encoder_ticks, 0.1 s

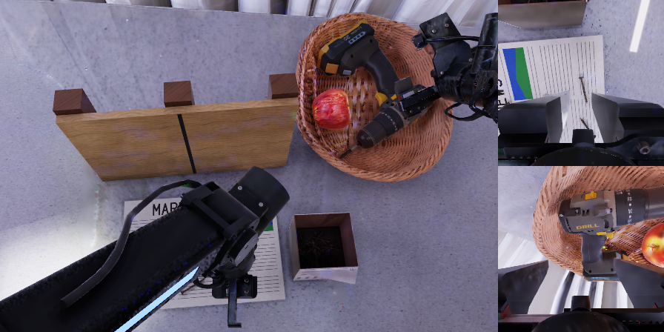R joints -9 128 98 -21 -10 -31, 570 -313 128, 63 9 -77, -36 91 -19, 83. L joints -41 114 71 -44 7 -130, 261 3 67, -4 -11 -99, -100 1 4, 25. Camera 143 0 709, 42 -1 -91, -1 -100 1
1941,3499,3158,1806,1935,1691,83,1584,3341,2859,1542,2128,572,25

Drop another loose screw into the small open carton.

1941,3499,3158,1806,1935,1691,84,1595,3349,2795,1609,2138,446,26
